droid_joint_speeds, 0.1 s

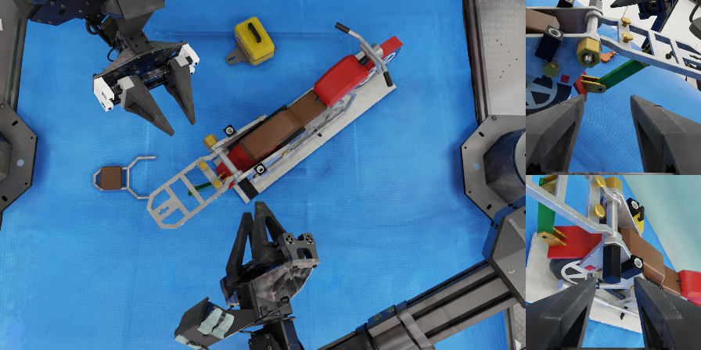R joints 34 39 -14 -65 98 67, -96 1 162, 92 25 -31, 40 -51 76, 26. L joints 41 19 38 -80 86 126, 43 111 139, -81 -57 -14, -58 73 35, 31. Camera -141 5 675, 19 -3 -98, 1 -100 4

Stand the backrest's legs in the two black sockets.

[-0.01, 0.01, -0.01, 0.00, -0.01, 0.00, 0.57, -0.03, -0.41, 0.08, 0.59, -0.26, 0.65, 0.43]
